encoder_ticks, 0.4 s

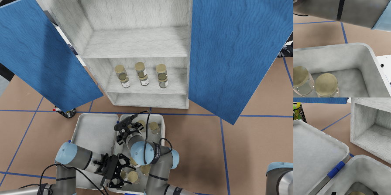R joints 18 -48 79 -41 72 35, 460 85 103, 56 48 -68, 65 -76 -1, 58. L joints -18 -113 -97 -149 -113 8, 240 27 101, -12 -66 -74, -98 18 0, 57. Camera 149 -198 923, 51 20 -84, 10 -98 -18
2249,1504,2949,1585,2873,2449,58,1848,765,950,356,767,2142,57

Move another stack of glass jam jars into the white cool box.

2282,1485,3097,1424,2874,2496,72,1862,841,776,436,837,2076,72
